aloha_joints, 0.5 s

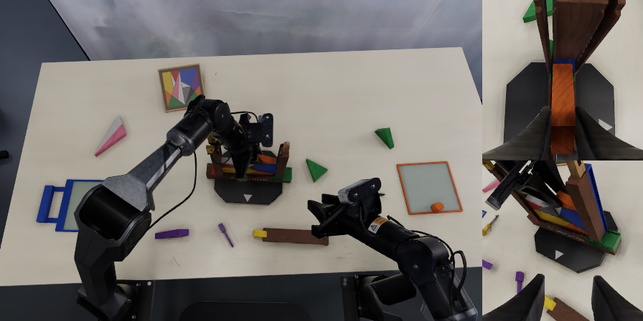R joints 16 41 -29 35 41 -18, 179 -157 224, 56 54 -63, 40 -84 -36, 33. L joints -30 116 -93 -29 62 72, 319 -35 143, -6 -47 -88, -100 8 2, 15. Camera 7 6 907, 37 0 -93, -3 -100 -1
[-0.527, 2.020, -1.622, -0.505, 1.085, 1.252, 0.15, 0.282, 0.712, -0.499, 0.605, 0.722, -0.311, 0.34]

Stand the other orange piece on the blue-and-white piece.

[-0.527, 1.998, -1.605, -0.519, 1.069, 1.257, 0.00, 0.282, 0.712, -0.499, 0.605, 0.722, -0.311, 0.34]
